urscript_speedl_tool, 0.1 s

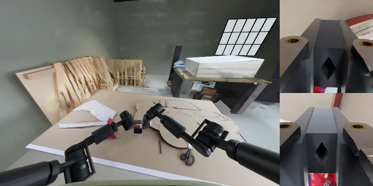R 31 688 570, -9 87 48, 2 48 -88, 0. L -74 683 576, 7 87 49, 0 -49 87, 0. Base. Camera 751, 0 50 87, 100 0 0

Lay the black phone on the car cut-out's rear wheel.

speedl(in_tool([0.020, -0.032, 0.009, 0.02, -0.01, 0.04]), a=5) # right
rq_move(255) # right
speedl(in_tool([-0.027, 0.044, -0.003, -0.03, -0.02, 0.01]), a=5) # left
rq_move(255) # left
set_base([0.000, 0.000, 0.00])
